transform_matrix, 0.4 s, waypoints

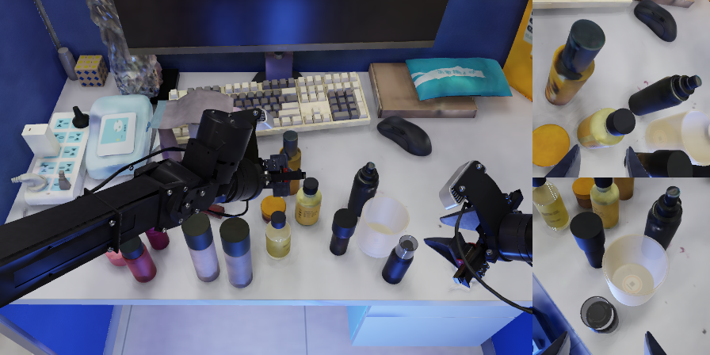R 328 -234 166, 45 56 -69, 77 -64 -1, 47. L 429 -2 157, 58 -54 -61, -28 -83 47, 31. Camera 5 -2 710, 60 3 -80, 4 -100 -1
right matrix: 0.444 0.772 0.455 0.328 0.527 -0.635 0.565 -0.234 0.725 -0.011 -0.689 0.166; gripper: 0.047
left matrix: 0.761 -0.281 0.584 0.429 0.107 -0.835 -0.540 -0.002 0.640 0.474 -0.605 0.157; gripper: 0.031

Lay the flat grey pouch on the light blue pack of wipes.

right matrix: 0.444 0.772 0.455 0.328 0.527 -0.635 0.565 -0.233 0.725 -0.011 -0.689 0.166
left matrix: 0.648 -0.008 0.762 0.457 0.572 -0.655 -0.493 0.042 0.503 0.755 -0.420 0.179; gripper: 0.030
